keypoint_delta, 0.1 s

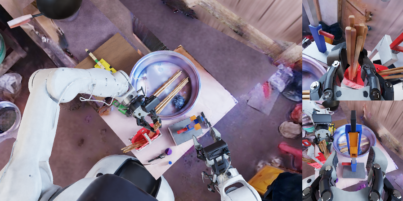R 179 851 81, -39 26 88, 91 0 40, 62. L 21 992 114, 67 16 -73, -70 -21 -68, 18. Camera 1176, 0 97 23, 100 0 0

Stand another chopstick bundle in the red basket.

R500500500496500498504500502 L500500500487496488513504512
